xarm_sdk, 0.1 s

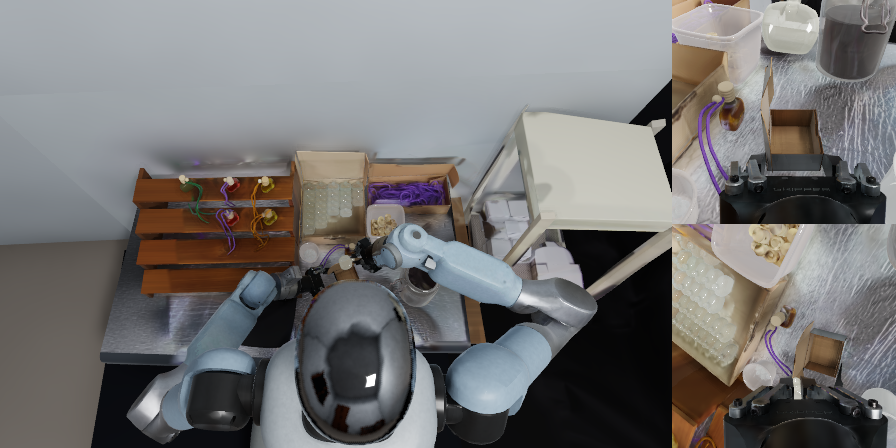R 371 -15 154, 21 39 -90, -80 -46 -38, 9. L 350 22 13, 29 -73 -62, -93 -36 0, 60. Camera -33 16 1281, 41 2 -91, 3 -100 -1
right.set_servo_cartesian([371.4, -14.6, 153.8, -157.0, 12.4, -54.9])
right.set_gripper_position(75)
left.set_servo_cartesian([350.2, 22.5, 13.5, 179.9, -51.9, -68.5])
left.set_gripper_position(493)

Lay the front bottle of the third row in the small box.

right.set_servo_cartesian([353.6, -18.8, 128.6, -159.7, 16.9, -61.5])
right.set_gripper_position(13)
left.set_servo_cartesian([350.0, 22.3, 13.5, 180.0, -51.8, -68.5])
left.set_gripper_position(473)
